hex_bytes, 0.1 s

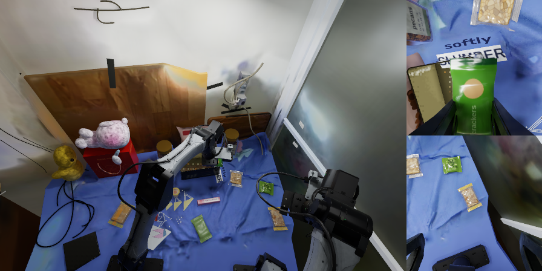R 324 559 215, 24 88 42, 92 -7 -38, 98. L 70 727 497, 25 95 19, -1 20 -98, 36. Camera 864, 3 74 67, 100 -3 0

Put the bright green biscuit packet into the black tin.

8008008008008008000007AB75C8808558097A8A3C
